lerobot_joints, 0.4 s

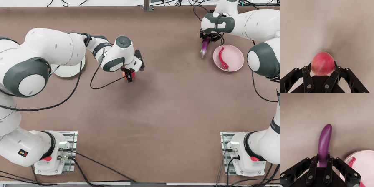R joints 23 43 -14 -95 14 137 23, 669 -402 26, 1 0 -100, -37 -93 -1, 34. L joints -26 31 -17 -118 18 145 17, 422 121 34, 0 0 -100, -96 -27 0, 78. Camera -44 29 1042, 32 1 -95, 0 -100 -1
{"right_j1.pos": 22.7, "right_j2.pos": 43.4, "right_j3.pos": -14.0, "right_j4.pos": -94.8, "right_j5.pos": 14.2, "right_j6.pos": 137.3, "right_j7.pos": 22.9, "right_grip.pos": 38, "left_j1.pos": -25.6, "left_j2.pos": 30.8, "left_j3.pos": -17.0, "left_j4.pos": -118.1, "left_j5.pos": 17.9, "left_j6.pos": 145.4, "left_j7.pos": 16.9, "left_grip.pos": 88}

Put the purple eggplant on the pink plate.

{"right_j1.pos": 22.5, "right_j2.pos": 28.0, "right_j3.pos": -16.8, "right_j4.pos": -108.0, "right_j5.pos": 10.9, "right_j6.pos": 134.9, "right_j7.pos": 14.0, "right_grip.pos": 0, "left_j1.pos": -16.8, "left_j2.pos": 16.6, "left_j3.pos": -19.1, "left_j4.pos": -128.4, "left_j5.pos": 10.7, "left_j6.pos": 141.9, "left_j7.pos": 17.4, "left_grip.pos": 43}
